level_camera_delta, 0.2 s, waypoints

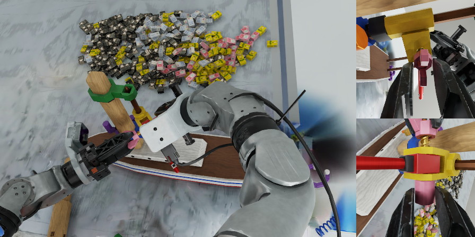R -150 550 388, -66 65 37, -36 -71 60, 19. L -209 552 350, 87 1 49, 10 -98 -15, 17. Camera 717, -17 81 56, 98 21 0

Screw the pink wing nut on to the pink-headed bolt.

R499501499500499499481 L504500502500500500483
